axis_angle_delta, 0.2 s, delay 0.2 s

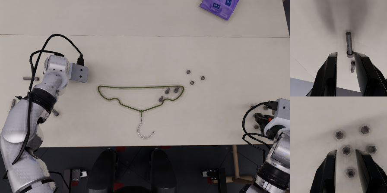R 325 -364 44, 58 -3 -82, -7 -100 -1, 25. L 363 320 40, 16 38 -91, -98 -6 -19, 22. Camera 151 24 719, 26 -1 -97, 15 -99 5

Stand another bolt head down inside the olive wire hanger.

right position: 0.0 0.0 0.0; gripper: 2.5
left position: 0.1 0.0 -2.6; rotation: 0.48 0.63 0.61 0.5; gripper: 2.2
